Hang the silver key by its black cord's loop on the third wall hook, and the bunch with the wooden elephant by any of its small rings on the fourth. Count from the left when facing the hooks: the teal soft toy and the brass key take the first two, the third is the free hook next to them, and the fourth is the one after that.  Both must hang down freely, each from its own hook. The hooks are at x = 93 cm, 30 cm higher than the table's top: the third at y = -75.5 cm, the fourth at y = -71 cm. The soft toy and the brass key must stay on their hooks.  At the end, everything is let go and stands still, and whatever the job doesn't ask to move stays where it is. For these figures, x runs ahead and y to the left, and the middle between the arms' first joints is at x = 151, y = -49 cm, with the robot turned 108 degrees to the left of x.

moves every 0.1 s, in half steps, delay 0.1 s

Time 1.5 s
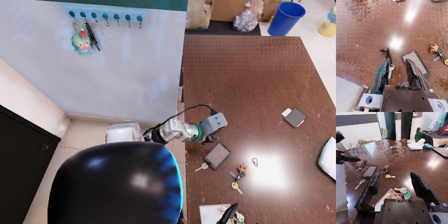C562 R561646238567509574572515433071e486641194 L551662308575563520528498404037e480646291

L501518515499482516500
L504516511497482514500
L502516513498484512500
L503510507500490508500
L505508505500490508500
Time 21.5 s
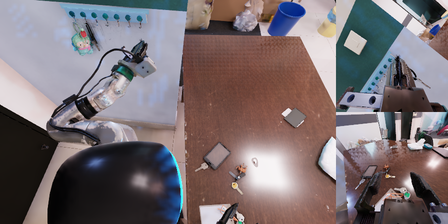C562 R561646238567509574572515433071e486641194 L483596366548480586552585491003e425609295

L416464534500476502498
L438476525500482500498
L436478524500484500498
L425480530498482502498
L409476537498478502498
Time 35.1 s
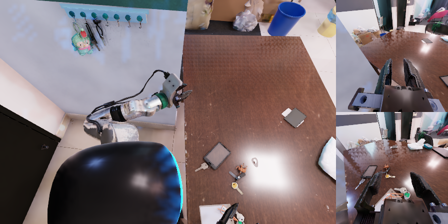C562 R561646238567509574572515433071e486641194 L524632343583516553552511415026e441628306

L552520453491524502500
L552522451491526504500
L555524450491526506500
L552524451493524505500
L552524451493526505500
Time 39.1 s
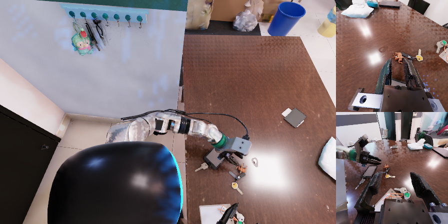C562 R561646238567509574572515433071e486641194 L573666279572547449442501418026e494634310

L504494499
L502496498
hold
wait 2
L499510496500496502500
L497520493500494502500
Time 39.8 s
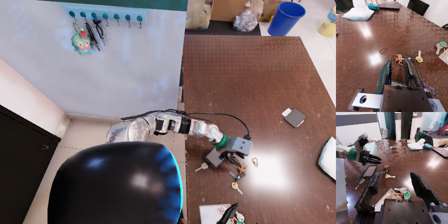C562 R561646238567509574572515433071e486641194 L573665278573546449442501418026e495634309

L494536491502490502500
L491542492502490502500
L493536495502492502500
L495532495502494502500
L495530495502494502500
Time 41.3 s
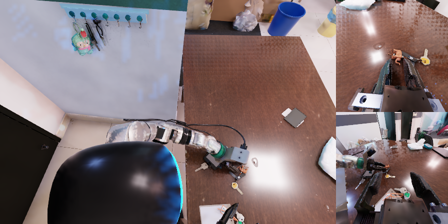C562 R561646238567509574572515433071e486641194 L575675274577547457451501413026e496637302

L497506495
L497504495
L497506495
L496504497
hold
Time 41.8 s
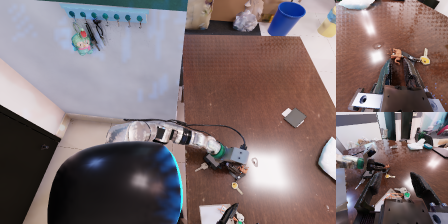C562 R561646238567509574572515433071e486641194 L575676274577547457450501413026e496637302

hold
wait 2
L500498500500500500494
L502498500500500500494
L500498502500498500489
L502500502500498500489
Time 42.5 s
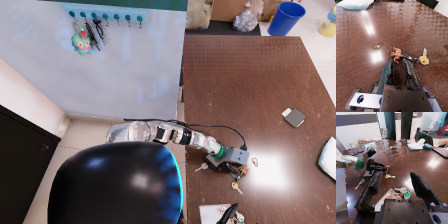C562 R561646238567509574572515433071e486641194 L575676273576547456450501414019e496637302

L502498502500500500491
L501500504500498502493
L502500502500500500494
L501500504500498500495
L502500502500500500495
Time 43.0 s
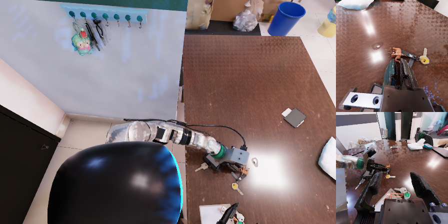C562 R561646238567509574572515433071e486641194 L575676273576547456450501414010e496637302

L500500502500500500495
L500500502500500500504
hold
hold
hold
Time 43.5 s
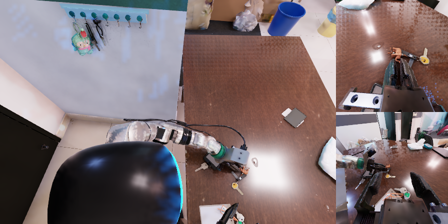C562 R561646238567509574572515433071e486641194 L575676274576548456450501413010e496637302

hold
L498492498504498499500
L496484497509494496500
L495472495516492493500
L495464493518490489500
L493456493523488488500
L493456493523486488500
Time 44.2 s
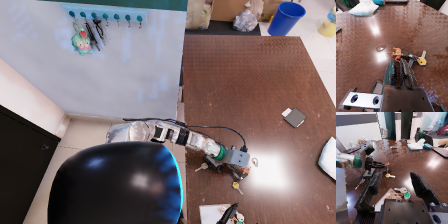C562 R561646238567509574572515433071e486641194 L574671273581547465455511411010e493638303

L491448496525482489500
L490442498525480489500
L488434498525476487500
L488430500527472485500
L487426504530468483500
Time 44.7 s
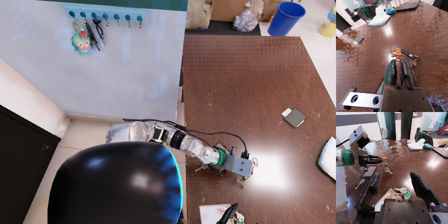C562 R561646238567509574572515433071e486641194 L573659273589544487471531409010e492639302

L487422506530468483500
L488432508527472487500
L489444506523476488500
L493470507516486493500
L496486501507494497500
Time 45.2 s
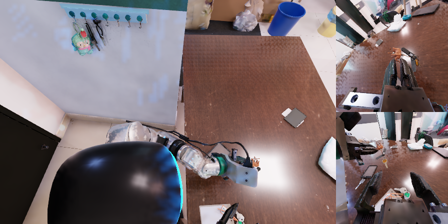C562 R561646238567509574572515433071e486641194 L571645274593535513494549413010e496640294

L500494500
L500496498
L501496496
L501496496
L501496496
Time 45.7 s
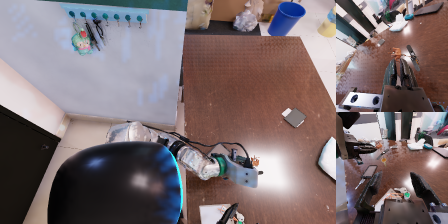C562 R561646238567509574572515433071e486641194 L571644275593534515495550414010e496640293

hold
hold
hold
hold
hold
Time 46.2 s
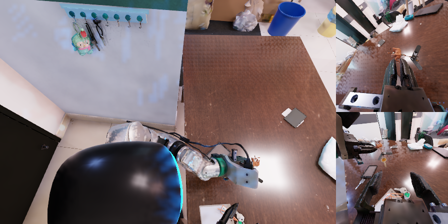C562 R561646238567509574572515433071e486641194 L571644275593534515495551414010e497640292

hold
hold
hold
hold
hold
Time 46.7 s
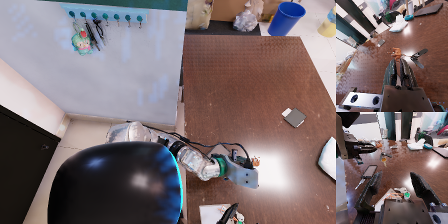C562 R561646238567509574572515433071e486641194 L571644275593534515495551414010e497640292

hold
hold
hold
hold
hold
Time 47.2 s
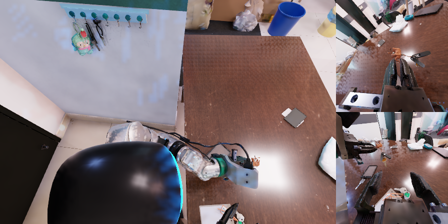C562 R561646238567509574572515433071e486641194 L571644275593534515495551414010e497640292

hold
hold
hold
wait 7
L490490520502496498500
L482480539505492497500
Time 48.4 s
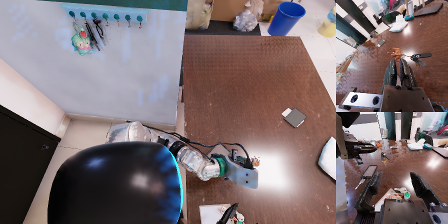C562 R561646238567509574572515433071e486641194 L571643275593533515495551414010e496640293

L474470560507488493500
L470468572509486496500
L471472564507486495500
L470472561507486495500
L469472567507486495500
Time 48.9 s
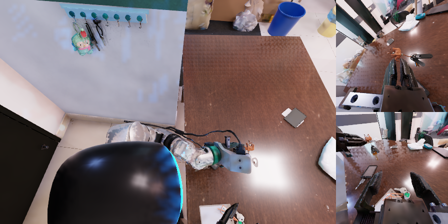C562 R561646238567509574572515433071e486641194 L565637287593528524505555417010e494640297

L471472564507488497500
L471472564507488497500
L469472565507486497500
L471474564507486497500
L471472564507488497500
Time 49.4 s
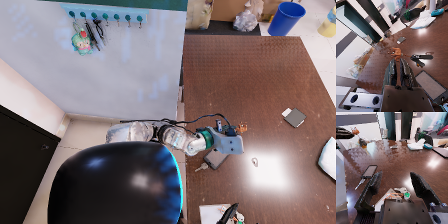C562 R561646238567509574572515433071e486641194 L559629301591521535516560421010e491639304

L469472565506486499500
L470474561506488499500
L470476559504488499500
L469472567507486497500
L471472566507486497500
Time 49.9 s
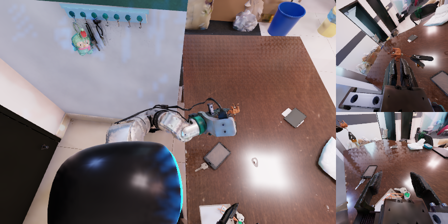C562 R561646238567509574572515433071e486641194 L553622314588516545525564427010e486634313

L471470566505486495500
L470468568505486495500e450456547
L471470564507486495500e448450547
L467470563505486495500
L461468564503482494500
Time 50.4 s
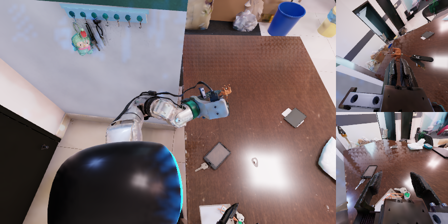C562 R561646238567509574572515433071e486641194 L547616328584510554534568435010e477627322

L464466560505482495500
L455466554507480495500e458470514
L441470554511476498500e451468513
L442470546509478498500
L441468543509478498500
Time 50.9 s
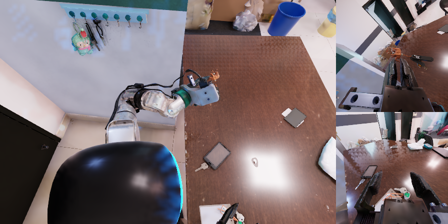C562 R561646238567509574572515433071e486641194 L537611339576506565543570443010e468621325

L434468546510474500500
L434472544510474500500
L432474544510474500500e451472501
L428474545512472502500e441464499
L437470541510476500500
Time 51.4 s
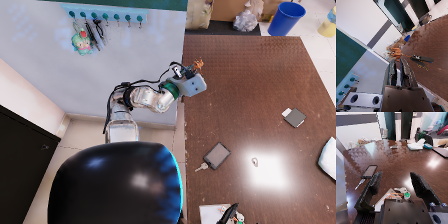C562 R561646238567509574572515433071e486641194 L524607348563501577551574457010e460620324

L439464541509476496500
L432466544511474498500
L432470544510474500500e450472486
L430470543512474500500e446466483
L432466544513474498500
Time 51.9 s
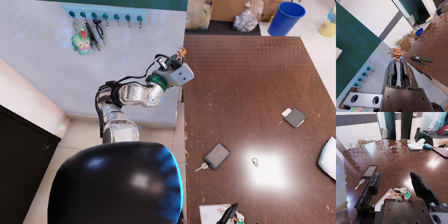C562 R561646238567509574572515433071e486641194 L510602356549497587557577471010e450616322

L437460543513476494500
L435464542513474498500
L428466545513472498500e458466477
L433468542510474500500e460464478
L429468539511474498500
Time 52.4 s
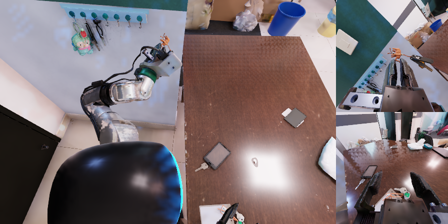C562 R561646238567509574572515433071e486641194 L496597364534490594560579487010e441611318

L424466536509474498500
L431474531506476499500
L430474527506476501500
L422476525504474503500
L428478523502476502500
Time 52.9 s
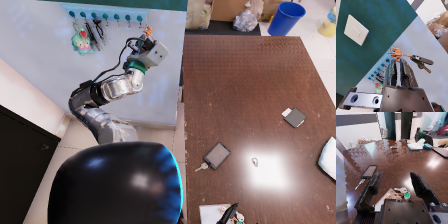C562 R561646238567509574572515433071e486641194 L482593371518487598562578499010e435608313

L429476521502476502500
L420476523502474502500e478472477
L427478520501476504500e480470478
L429476521502476502500
L424476522500476502500
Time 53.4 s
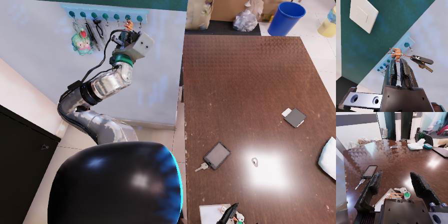C562 R561646238567509574572515433071e486641194 L467591375502488599561579508010e431605308

L427478518500476502500
L425474518504476503500
L419472519504474503500
L425474518503476505500
L425472518501476504500
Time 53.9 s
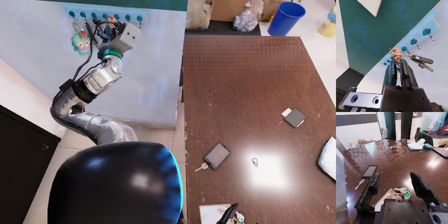C562 R561646238567509574572515433071e486641194 L453590379486490599559579516010e428602305

L425472518501476504500
L430472515503478505500
L440472517504482503500
L448474518503484505500
L455476520503486505500
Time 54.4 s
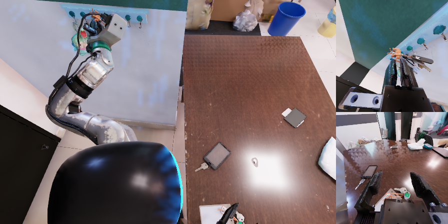C562 R561646238567509574572515433071e486641194 L440588383473492596556580522010e428600304

L469478521503492505500
L478480520503496505500
L482480519503496505500
L484480517503496505500
L485478515503496505500
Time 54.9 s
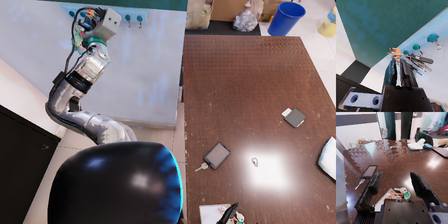C562 R561646238567509574572515433071e486641194 L435588387470492595555580524010e428598305

L485478515503498505500
L487478514505498505500
L490480508505498505500
L493480505503496505500
L494480501503496505500
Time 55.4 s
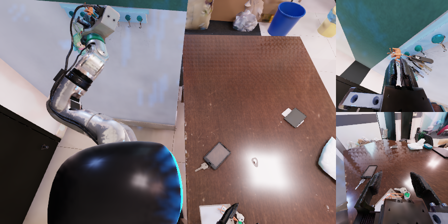C562 R561646238567509574572515433071e486641194 L434588390470492595555580524010e429598306

L492480500503496505500
L492480498503498505500
L492480498503498505500
L494482499
L494488499
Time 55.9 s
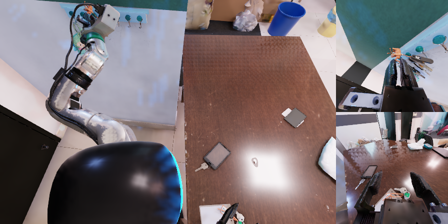C562 R561646238567509574572515433071e486641194 L434586390470491595553581525010e429597306

L498492500
hold
hold
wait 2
L501502504
L500502508
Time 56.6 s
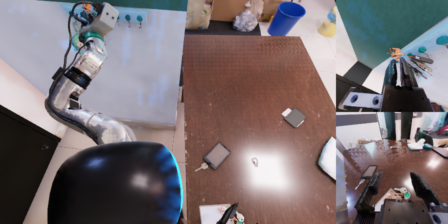C562 R561646238567509574572515433071e486641194 L433585390469490595553581526010e429596306

L500502512
L499506514
L502506513
L504508509
L507508503
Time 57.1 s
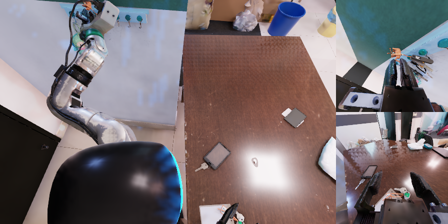C562 R561646238567509574572515433071e486641194 L433585393469489595553581526010e430596308

L510506500
L513506498
L516506499
L515508499
L511506498
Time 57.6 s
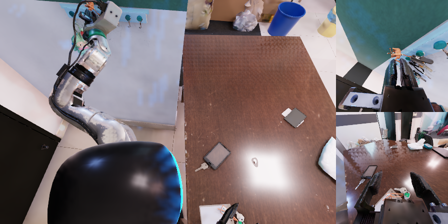C562 R561646238567509574572515433071e486641194 L435585393469489594552581526010e431596309

L506506499
L506504499
L504504501
L504504501
L502504500
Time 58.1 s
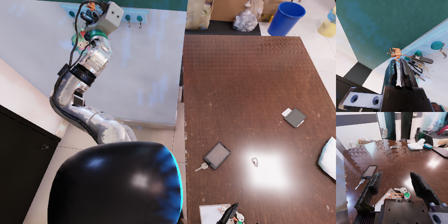C562 R561646238567509574572515433071e486641194 L436586393469489594552581526010e431596309

L502504500
hold
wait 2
L502504500
L502506498
L502508498
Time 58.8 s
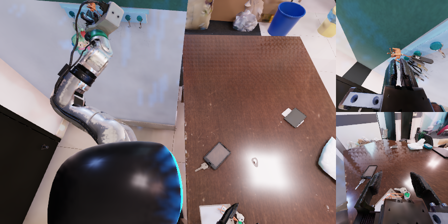C562 R561646238567509574572515433071e486641194 L436586393469490595553581526010e431597309

L502510498
L500510498
L498512498
L498510500
L498510502
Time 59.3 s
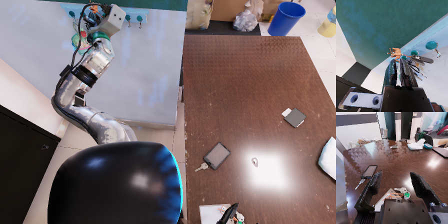C562 R561646238567509574572515433071e486641194 L438588392470490595553581526010e431598309

L497508504
L499508506
L498506508
L498504508
L499504506
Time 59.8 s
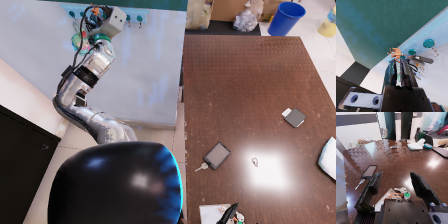C562 R561646238567509574572515433071e486641194 L438590393469491595553581525010e431599310

L499502504
hold
hold
hold
hold
hold
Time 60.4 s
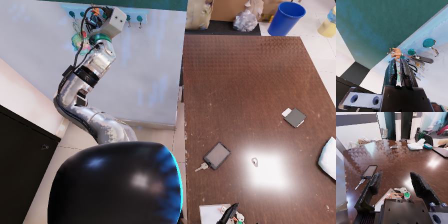C562 R561646238567509574572515433071e486641194 L438590394469490595553581525010e432599310

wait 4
L502502500
L502502502
L503504505
L503506505
L501506504
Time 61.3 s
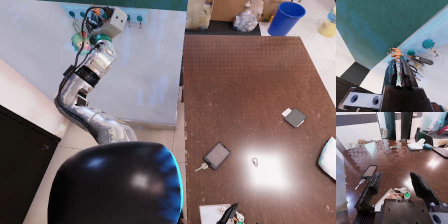C562 R561646238567509574572515433071e486641194 L438591395470490595553581526010e432599311

L501506504
L501504504
L501504504
hold
hold
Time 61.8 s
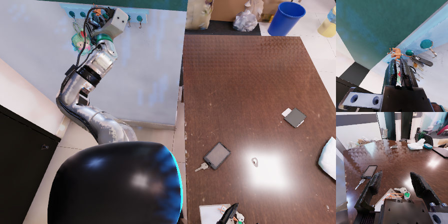C562 R561646238567509574572515433071e486641194 L438592395469490595553581526010e433600311

hold
hold
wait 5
L504500499503500505500
L506502499504500511500
L508502500506498520500
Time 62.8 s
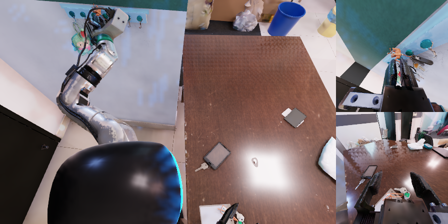C562 R561646238567509574572515432071e486641194 L438592396469489594551581527010e433600312

L512502500507500526500
L515502499509500528500
L515504499509500528500
L515504499509500528500
L513506498509500528500
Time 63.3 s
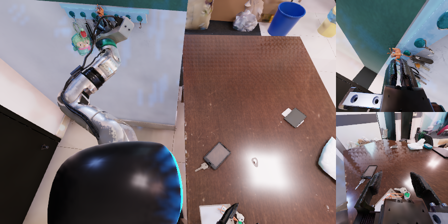C562 R561646238567509574572515432071e486641194 L441593395472478593536588532010e433600312

L511506498511500529500
L511506496510500531500
L509506496509500528500
L509508496510500524500
L507508495513498519500
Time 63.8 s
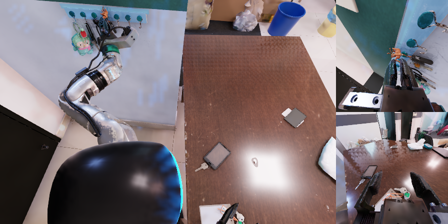C562 R561646238567509574572515432071e486641194 L444594395478465591517591539010e434601313

L503510494516496513500
L501512494517494509500
L501510494517494507500
L501510494513496507500
L499508496511496506500
